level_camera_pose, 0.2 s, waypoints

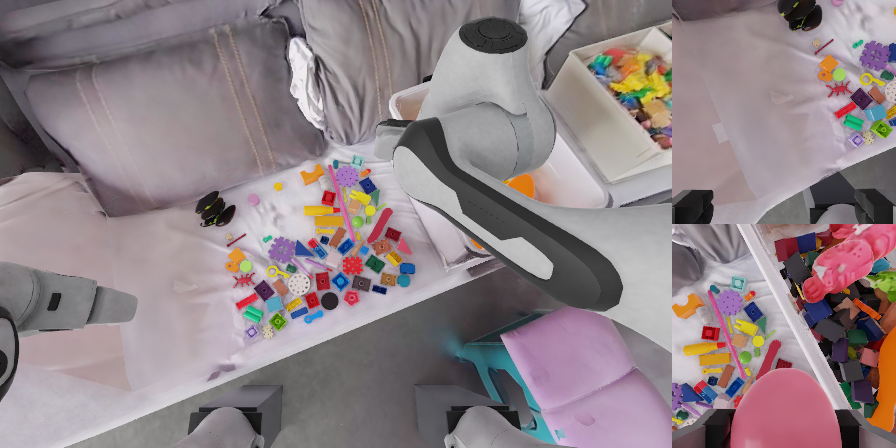R 169 516 313, 1 100 3, 99 -1 -12, 51. L -407 527 46, -1 100 1, 100 1 -3, 78. Camera 849, 0 94 35, 100 0 0
R542629328501600503599499488051 L398632261499600501600501497078

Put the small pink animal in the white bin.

R550628329501600503599500487010
